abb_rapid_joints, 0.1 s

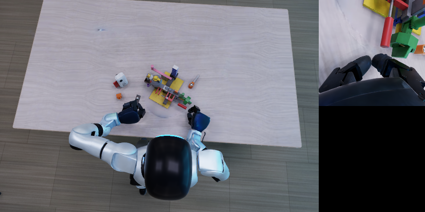R joints 1 -27 43 -15 -28 46 -56, 225 -126 31, 49 34 -80, 87 -24 43, 0, tips -14 87 123, -12 93 121, -51 51 54. L joints -47 79 -99 -8 87 46 52, 247 147 103, 86 -13 -50, -18 -98 -4, 18, tips 1 69 126, 2 95 130, 43 43 56. Camera 31 27 996, 23 1 -97, 3 -100 0
T_ROB_R: MoveAbsJ [0.8,-27.1,42.7,-15.5,-28.0,46.3,-56.0], vmax, fine, tool0;
T_ROB_R: g_MoveTo 0.0;
T_ROB_R: Set_thumb [-13.6,87.4,122.8];
T_ROB_R: Set_index [-12.2,93.4,121.4];
T_ROB_R: Set_middle [-51.3,50.9,53.5];
T_ROB_L: MoveAbsJ [-46.5,78.9,-99.3,-7.6,87.0,45.7,51.6], vmax, fine, tool0;
T_ROB_L: g_MoveTo 18.2;
T_ROB_L: Set_thumb [1.3,69.4,125.5];
T_ROB_L: Set_index [2.4,94.6,130.3];
T_ROB_L: Set_middle [42.7,42.5,56.4];

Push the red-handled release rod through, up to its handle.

T_ROB_R: Set_thumb [-13.6,87.9,122.5];
T_ROB_R: Set_index [-12.3,93.8,121.6];
T_ROB_R: Set_middle [-51.3,50.9,53.4];
T_ROB_L: MoveAbsJ [-49.1,69.8,-98.1,3.6,85.6,41.5,60.0], vmax, fine, tool0;
T_ROB_L: g_MoveTo 0.0;
T_ROB_L: Set_index [2.4,94.7,130.3];
T_ROB_L: Set_middle [42.7,42.5,56.3];
